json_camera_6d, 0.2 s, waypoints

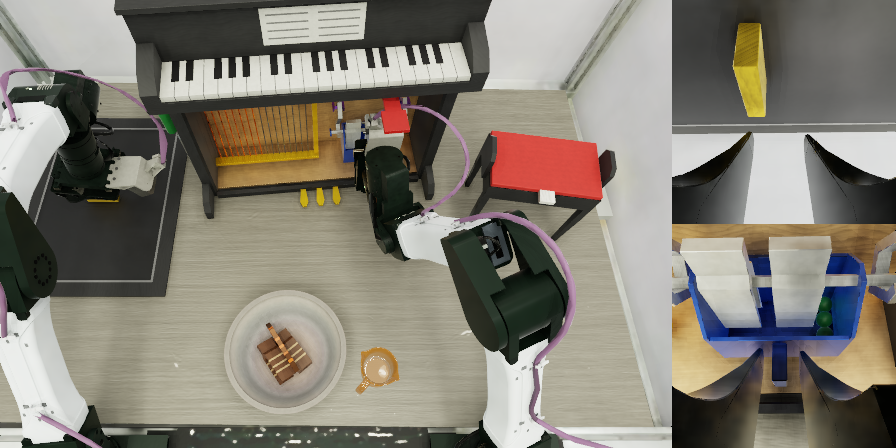R 64 -129 918, -11 -71 69, 99 -9 7, 30. L -471 -63 861, -21 42 88, 0 90 -43, 40. Camera 826, 2 -43 -90
{"right": {"position": [0.064, -0.129, 0.918], "rotation": [-0.008, -0.698, -0.716, 0.994, -0.085, 0.072], "gripper": 0.030}, "left": {"position": [-0.471, -0.063, 0.861], "rotation": [0.978, 0.088, 0.190, 0.003, 0.902, -0.432], "gripper": 0.040}}

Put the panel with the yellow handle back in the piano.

{"right": {"position": [0.065, -0.121, 0.922], "rotation": [-0.025, -0.726, -0.687, 0.994, -0.094, 0.063], "gripper": 0.030}, "left": {"position": [-0.467, -0.070, 0.881], "rotation": [0.978, 0.086, 0.190, 0.003, 0.904, -0.427], "gripper": 0.040}}
